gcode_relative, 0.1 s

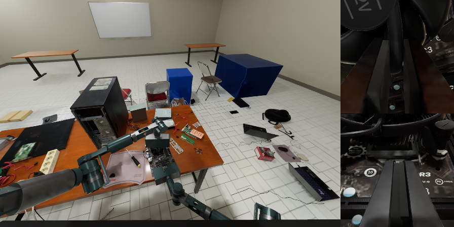R 525 64 31, 89 32 -33, 34 -94 -1, 0. L 569 84 76, -1 1 -100, 4 -100 -2, 6. Base. Camera 104 0 790, 78 0 -63, 0 -100 -1

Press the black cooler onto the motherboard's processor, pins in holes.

T2 G91 G1 X0.0 Y0.0 Z0.0 A0.0 B0.0 C0.0 S0.0
